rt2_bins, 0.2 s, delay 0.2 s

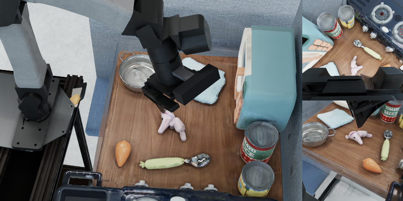R 314 4 76, 32 -23 -92, -69 -72 -6, 53. Camera 336 -580 941, -6 56 -83, 99 11 0

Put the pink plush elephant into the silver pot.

0 137 120 115 128 130 127 69
